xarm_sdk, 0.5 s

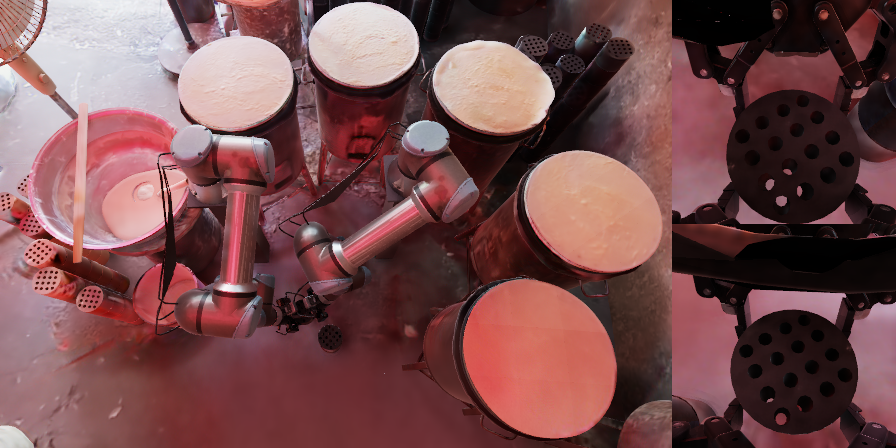R -296 48 150, -14 40 -90, 94 34 0, 82. L -320 113 150, 14 -39 -91, -94 -34 0, 85. Camera -571 -51 1834, 37 -1 -93, -3 -100 0
right.set_servo_cartesian([-296.2, 47.5, 150.2, 179.8, -25.2, 109.8])
right.set_gripper_position(793)
left.set_servo_cartesian([-319.8, 113.4, 150.4, 179.9, -24.7, -70.1])
left.set_gripper_position(821)

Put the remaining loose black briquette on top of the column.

right.set_servo_cartesian([-301.1, 42.3, 186.6, 179.7, -25.1, 109.4])
right.set_gripper_position(584)
left.set_servo_cartesian([-322.3, 106.4, 187.6, 180.1, -25.1, -70.8])
left.set_gripper_position(578)
